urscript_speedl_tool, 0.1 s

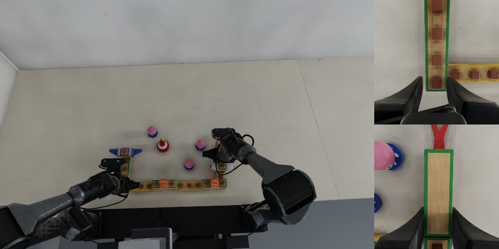R 144 944 263, -1 100 6, 100 1 0, 31. L -244 946 159, -1 99 16, 100 1 -1, 32. Camera 1013, 1 92 40, 100 -1 0

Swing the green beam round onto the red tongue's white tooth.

speedl(in_tool([0.000, 0.000, 0.000, 0.00, 0.00, 0.00]), a=5) # right
rq_move(255) # right
speedl(in_tool([0.000, 0.000, 0.003, 0.00, 0.00, 0.00]), a=5) # left
rq_move(175) # left
